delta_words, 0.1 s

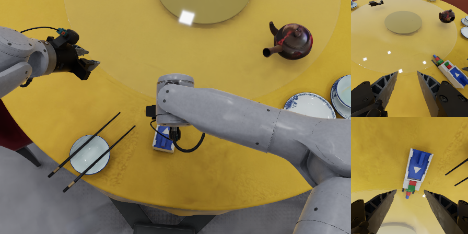R -5 825 279, -4 97 22, -100 -4 -1, 60. L -224 748 407, 42 79 44, 73 -1 -69, 43. Camera 940, 0 95 31, 100 0 0

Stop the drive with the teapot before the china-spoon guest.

R right 7 up 15 near 6 tipaway 0 open 1 L close 1
